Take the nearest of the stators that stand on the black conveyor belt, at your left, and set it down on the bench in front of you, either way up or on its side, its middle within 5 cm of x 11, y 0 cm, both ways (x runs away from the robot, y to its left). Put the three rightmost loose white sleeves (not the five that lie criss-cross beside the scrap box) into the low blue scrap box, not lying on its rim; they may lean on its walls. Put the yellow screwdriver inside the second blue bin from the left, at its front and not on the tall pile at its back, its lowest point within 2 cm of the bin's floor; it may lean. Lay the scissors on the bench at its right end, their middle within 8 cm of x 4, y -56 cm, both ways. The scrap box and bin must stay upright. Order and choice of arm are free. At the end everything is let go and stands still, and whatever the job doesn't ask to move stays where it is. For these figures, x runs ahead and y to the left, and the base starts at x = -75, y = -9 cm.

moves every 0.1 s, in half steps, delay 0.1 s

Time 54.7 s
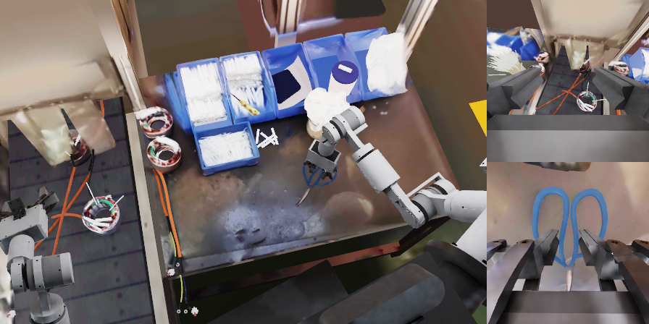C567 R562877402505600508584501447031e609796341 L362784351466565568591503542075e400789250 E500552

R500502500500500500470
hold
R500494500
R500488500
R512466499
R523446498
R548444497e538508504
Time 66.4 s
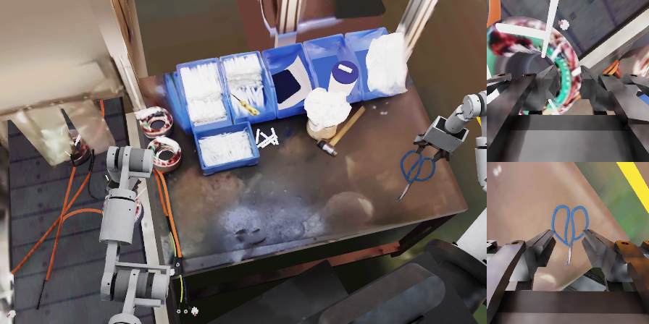C567 R645850406505600508584500447042e663793335 L412853372490599506544499590026e427770293 E500552

L472494497501494503490
L472492497501494503490
L474492498501494503490
L475492496501494503490
L483494498
L489496499
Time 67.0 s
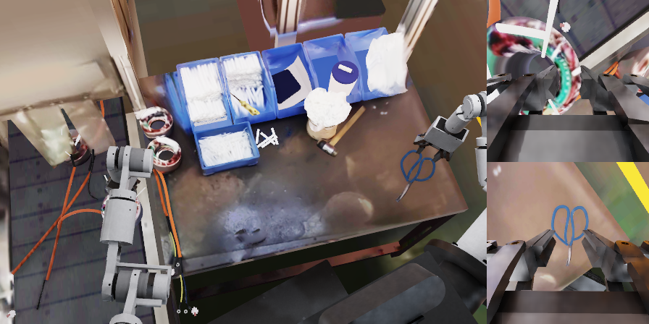C567 R645850405505600508584500446042e663793334 L410852372489599506542499591026e427770293 E500552

L494498499
hold
hold
hold
L508498502500506500490e502502496
L535496506502522501490e510506494
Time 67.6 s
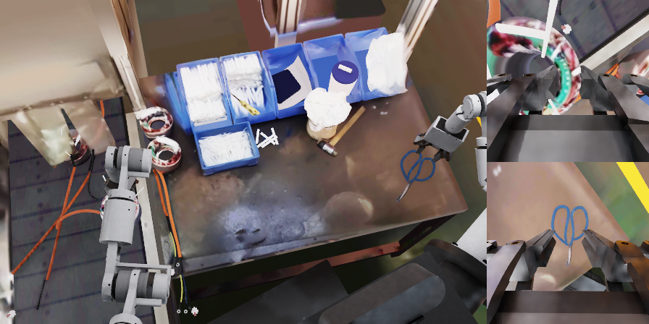C567 R645850405505600508584500446042e663793335 L409852372489599506543499590026e428771292 E500552

L574496508501544503490e520514488
L618498506500566504490e529516483
L657498499500582504490e538520479
L691502482498594504490e544522475
L718504460497604501490e550522472
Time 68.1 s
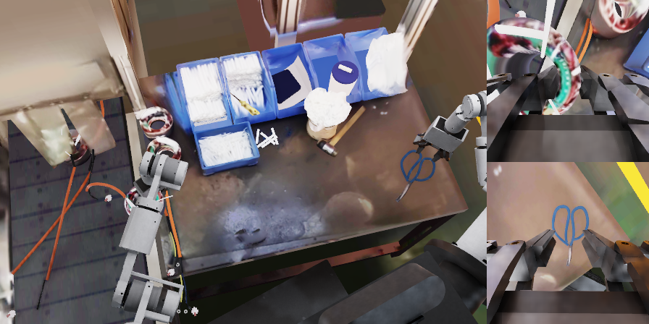C567 R645850406505600508585500447042e663793335 L442851372492599514589501546026e435775288 E500552

L729506432496606500490e552522468
L728508409496602498490e549520469
L711508394496596496490e547518470
L676504392496582496490e540514473
L631502409497562496490e531510478
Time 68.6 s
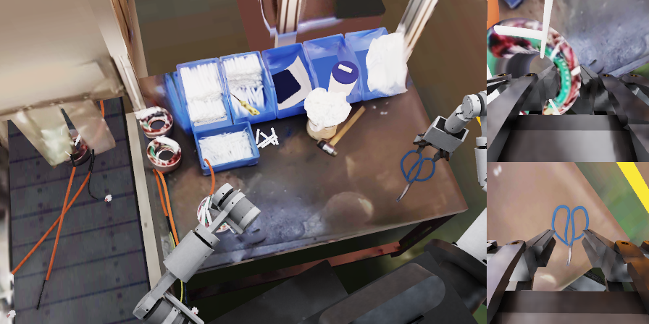C567 R645850406505600508585500447042e663793335 L497852349506599512590499457026e446780281 E500552

L576500442499536497490e520504488
L530500477500512500490e507502495
L504498496
hold
hold
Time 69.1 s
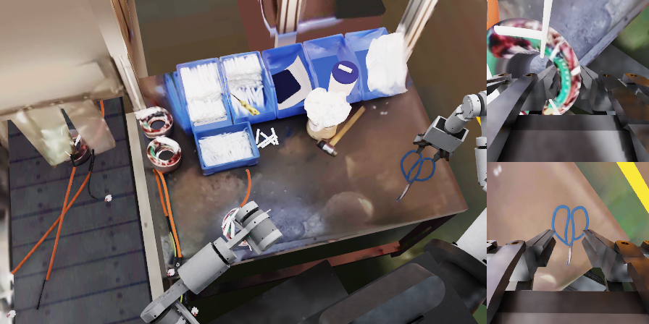C567 R645850406505600508585500447042e663793335 L505852341508599510582499443026e449781279 E500552

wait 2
L500512500
L500524500
L500528500e476492512
L500528500e470488520
L497526501
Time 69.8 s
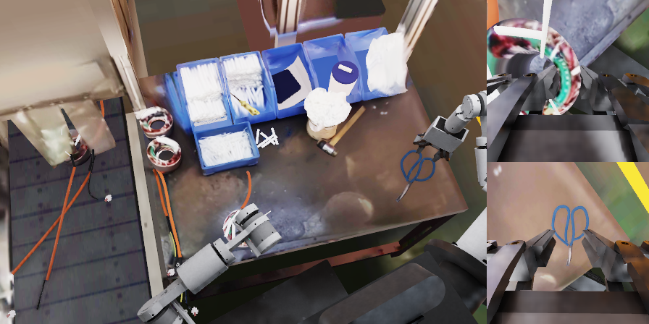C567 R645850406505600508585500447042e663793335 L506857342508599510582499443026e447780280 E500552

L497526501
L500522500
L498524499e480488517
L500526500e477484520
L497526501
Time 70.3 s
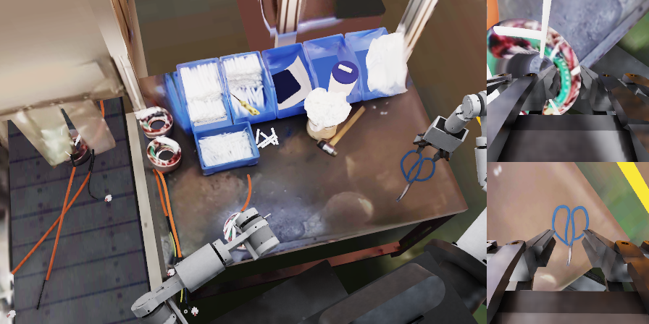C567 R645850406505600508585500447042e663793335 L506864342508599510582499443026e444779282 E500552

L497526501
L501528498
L500528500e490490511
L500518500e487484518
L497512501
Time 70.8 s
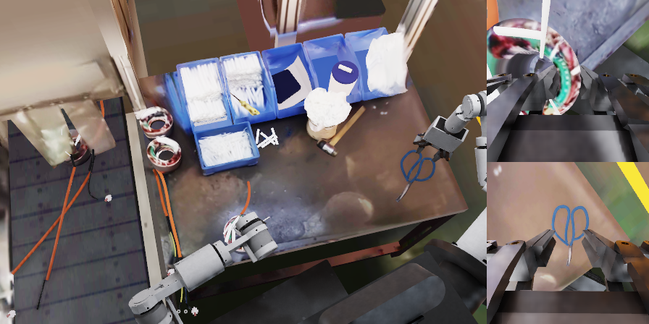C567 R645850406505600508585500447042e663793335 L506871341508599510582499443026e443778284 E500552

L497510501
L500508500
L500506500e491488513
Le488488514
hold
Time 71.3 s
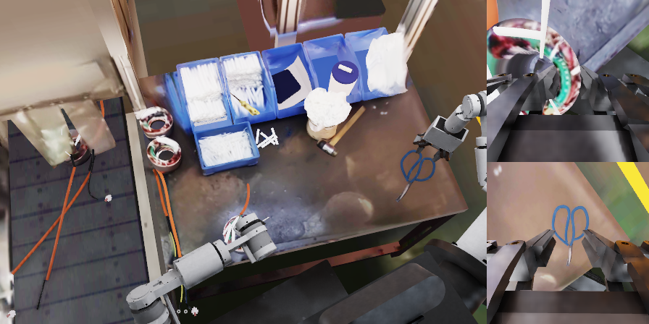C567 R645850406505600508585500447042e663793335 L506873342508599511582500443026e442776285 E500552

L501500498498500499521
L501500498498500499521
L500500500500500500519
L498500499500500500506
hold
